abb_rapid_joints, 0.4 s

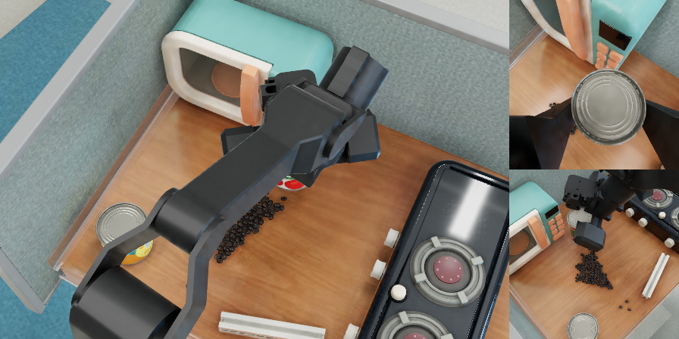R joints -6 109 87 -44 -22 -40, 452 20 110, 40 33 -85, 63 -78 0, 61. Camera 11 -173 853, 45 25 -86, 49 -87 0
MoveAbsJ [-5.7,109.3,86.7,-43.8,-21.9,-40.2], vmax, fine, tool0;
g_MoveTo 60.9;

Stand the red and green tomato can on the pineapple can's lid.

MoveAbsJ [5.2,88.4,66.6,-42.6,-19.4,-34.6], vmax, fine, tool0;
g_MoveTo 49.7;
